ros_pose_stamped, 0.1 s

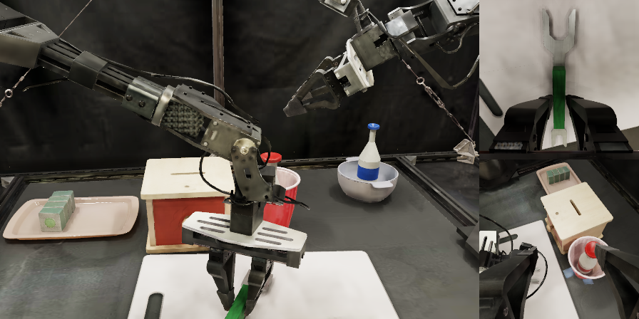R 72 -85 259, 32 78 -54, 92 -38 -1, 62. L -78 15 34, 0 3 -100, -43 -90 -2, 16. Camera -585 74 441, 92 -11 -37, -12 -99 0
right_pose: {position: {x: 0.0720, y: -0.0853, z: 0.2588}, orientation: {x: -0.731, y: -0.484, z: -0.397, w: 0.272}}
right_gripper: {position: 0.0622}
left_pose: {position: {x: -0.0783, y: 0.0148, z: 0.0336}, orientation: {x: -0.976, y: 0.219, z: 0.004, w: 0.012}}
left_gripper: {position: 0.0159}

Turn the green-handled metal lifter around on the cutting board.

right_pose: {position: {x: 0.0721, y: -0.0855, z: 0.2587}, orientation: {x: -0.732, y: -0.483, z: -0.397, w: 0.272}}
left_pose: {position: {x: -0.0756, y: 0.0131, z: 0.0437}, orientation: {x: -1.000, y: -0.029, z: 0.001, w: 0.003}}
left_gripper: {position: 0.0000}
